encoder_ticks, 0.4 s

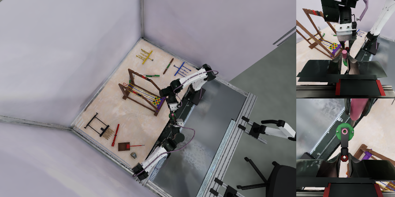R joints 53 85 69 -61 -42 -71, 102 -22 160, -45 54 -71, 78 63 -1, 25. L joints -108 33 26 2 -53 -1, 64 52 250, 58 -81 -5, -82 -58 -4, 14. Camera 128 300 1298, 15 -24 -96, -84 -54 1
2650,3017,2828,1356,1573,1239,25,821,2424,2344,2076,1449,2035,14

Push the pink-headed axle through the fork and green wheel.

2650,3017,2828,1356,1573,1239,0,837,2459,2333,2156,1482,2036,0
